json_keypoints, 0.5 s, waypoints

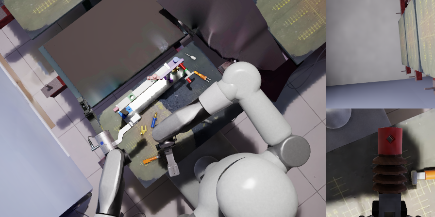R 258 106 23, -22 14 -97, 41 91 4, 24. L 598 229 295, 99 -14 -1, 0 7 -100, 51. Camera 329 67 1302, 6 -5 -100, -63 -77 0
{"right": {"points": [284.0, 89.7, 138.8, 248.6, 86.3, 22.1, 266.5, 126.3, 23.7]}, "left": {"points": [479.7, 246.3, 295.7, 598.5, 231.5, 259.3, 598.4, 226.6, 330.2]}}

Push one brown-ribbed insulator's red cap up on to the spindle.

{"right": {"points": [309.1, 7.2, 245.8, 311.2, 52.7, 134.4, 312.9, 70.4, 143.4]}, "left": {"points": [422.7, 240.0, 345.7, 526.0, 178.4, 310.7, 511.4, 157.7, 378.1]}}
